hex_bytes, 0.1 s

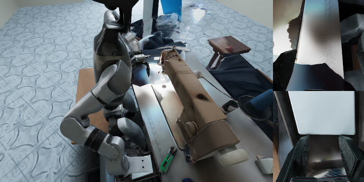R -30 611 78, 18 98 4, 7 3 -100, 37. L 25 500 505, 21 62 -75, -96 -1 -27, 82. Camera 587, 0 78 63, 100 0 0

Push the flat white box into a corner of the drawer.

84A8118068018008098F6800800800800800800000
